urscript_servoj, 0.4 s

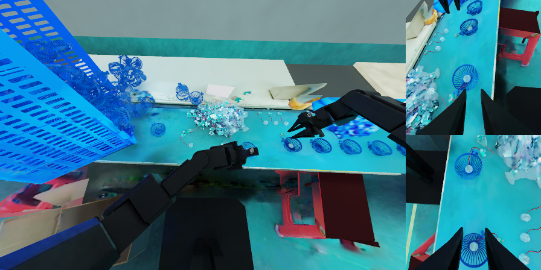R joints -48 54 60 -63 10 74 -23, 513 -373 139, -3 52 -86, 100 5 0, 31. L joints 12 -5 -49 91 -4 -32 -35, 420 -148 122, 30 -74 -60, -95 -16 -28, 21. Torso joints 20. Base. Camera 220 26 632, 50 0 -87, 0 -100 0
servoj([-0.8312, 0.9407, 1.0532, -1.0995, 0.1772, 1.2925, -0.4035]) # right
rq_move(175) # right
servoj([0.2113, -0.0797, -0.8481, 1.5899, -0.0671, -0.5595, -0.6157]) # left
rq_move(200) # left
set_torso([0.020])
set_base([0.000, 0.000, 0.0000])

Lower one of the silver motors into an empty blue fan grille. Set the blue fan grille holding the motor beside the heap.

halt
